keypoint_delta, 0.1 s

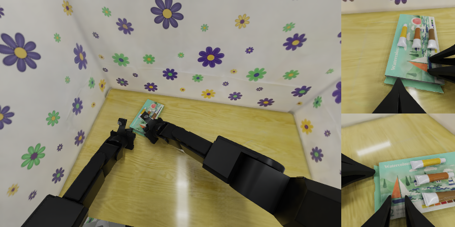R -111 649 309, -65 62 45, 57 1 82, 20. L -180 648 295, 22 58 78, 96 0 -27, 0. Base. Camera 678, 0 86 51, 100 -1 0

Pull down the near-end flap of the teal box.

R500500499504506498504506498 L500499501 B500500500
